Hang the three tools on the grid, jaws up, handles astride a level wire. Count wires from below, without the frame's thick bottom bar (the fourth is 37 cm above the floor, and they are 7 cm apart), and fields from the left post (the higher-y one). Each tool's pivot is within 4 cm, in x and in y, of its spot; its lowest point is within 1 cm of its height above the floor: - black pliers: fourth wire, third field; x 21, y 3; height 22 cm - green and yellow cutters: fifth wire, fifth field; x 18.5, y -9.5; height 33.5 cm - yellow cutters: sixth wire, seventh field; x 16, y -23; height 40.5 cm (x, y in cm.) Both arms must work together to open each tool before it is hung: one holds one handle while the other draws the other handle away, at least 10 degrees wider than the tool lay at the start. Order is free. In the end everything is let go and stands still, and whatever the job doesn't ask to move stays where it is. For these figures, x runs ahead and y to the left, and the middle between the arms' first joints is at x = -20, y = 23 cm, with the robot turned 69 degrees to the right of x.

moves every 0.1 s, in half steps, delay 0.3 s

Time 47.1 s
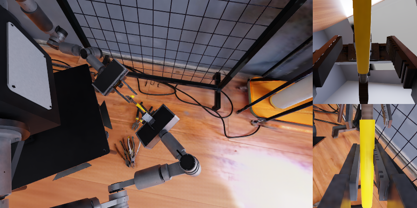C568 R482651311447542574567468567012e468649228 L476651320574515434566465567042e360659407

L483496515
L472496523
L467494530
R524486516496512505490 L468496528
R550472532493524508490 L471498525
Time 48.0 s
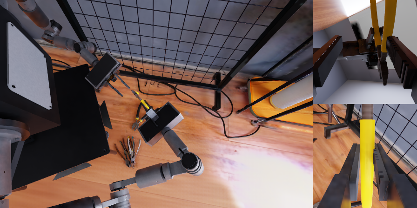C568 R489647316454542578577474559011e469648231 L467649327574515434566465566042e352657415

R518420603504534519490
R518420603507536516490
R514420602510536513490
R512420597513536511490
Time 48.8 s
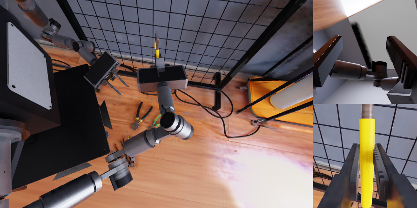C568 R502615356494529596600496507012e464642255 L466649328574515434566465566042e351656417

R501476520507510503490
R500492506
hold
hold
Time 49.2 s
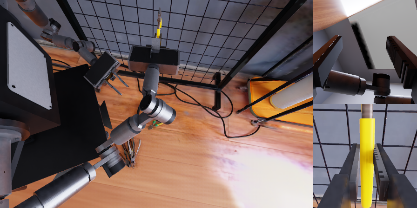C568 R502604367510518598599500490012e455641263 L466649328574515434566465566042e351656417

hold
R499498519503498499490
R501494537505498498490
R502512546
R502534550503498497490
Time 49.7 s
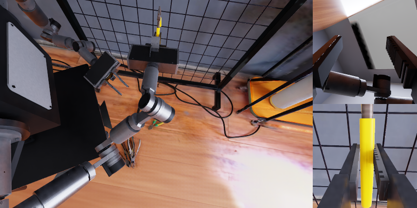C568 R502603368510518598599500489012e455641264 L466649328574515434566465566042e351656417

R503546546
R505554543
R505554543
R504554545
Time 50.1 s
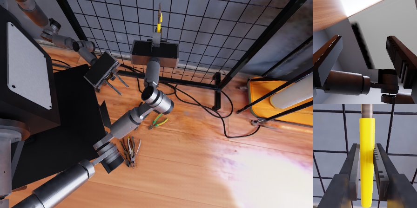C568 R503608377510515598600498491012e453640266 L466649328574515434566465566042e351656417

R503554542504500500490
R503554542509500499490
R502540529499500504490
R501524515485502505490
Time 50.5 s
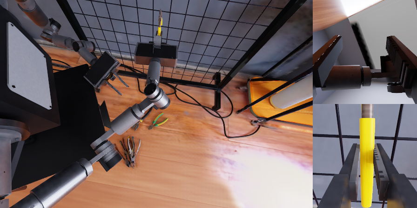C568 R504619387509514599600498491012e451640267 L466649328574515434566465566042e351656417

R502508505478500500490
R500504500474500501490
R501502498476500501490
R501502498480500501490
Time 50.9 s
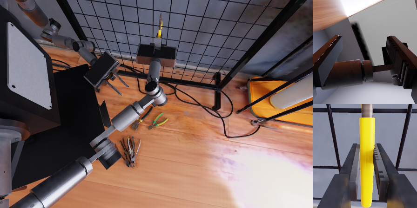C568 R504628392509519598600500491012e451639269 L466649328574515434566465566042e351656417

R501504498487500501490
R501508498492500499490
R500506500
hold
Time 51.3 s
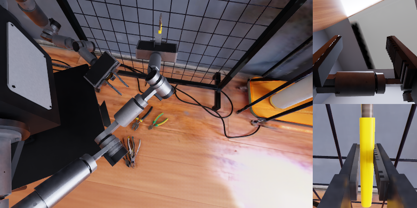C568 R504629391509535593600500490012e456634271 L466649328574515434566465566042e351656417

hold
hold
R500500500500500500516
R500500500500500500516
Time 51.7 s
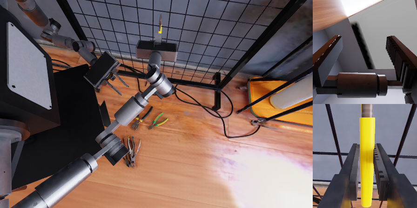C568 R504630391509538592600499490012e457633271 L466649328574515434566465566042e351656417

R500500500500500500510
hold
hold
hold
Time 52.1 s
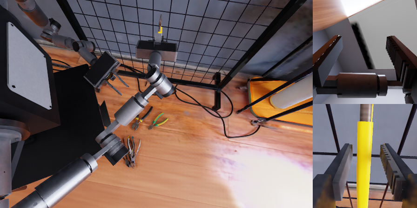C568 R504630391509538592600499490026e457633271 L466649328574515434566465566042e351656417

R498496489
R498490478
R498488467
R497486458
R500512444492500505500
